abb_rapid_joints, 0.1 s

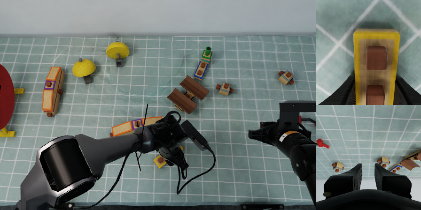R joints 1 54 -30 -2 35 4, 240 -294 151, 58 1 -82, 0 100 1, 21. L joints -61 116 -75 -2 52 -9, 193 -31 14, 0 0 -100, -77 -64 0, 31. Camera -7 -3 852, 40 0 -92, 1 -100 0
T_ROB_R: MoveAbsJ [0.9,53.6,-30.4,-2.2,35.5,3.7], vmax, fine, tool0;
T_ROB_R: g_MoveTo 20.8;
T_ROB_L: MoveAbsJ [-61.0,116.3,-75.3,-2.3,51.9,-8.6], vmax, fine, tool0;
T_ROB_L: g_MoveTo 30.9;

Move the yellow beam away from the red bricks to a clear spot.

T_ROB_R: g_MoveTo 20.5;
T_ROB_L: MoveAbsJ [-60.9,115.5,-75.9,-2.3,53.3,-8.7], vmax, fine, tool0;
T_ROB_L: g_MoveTo 0.0;
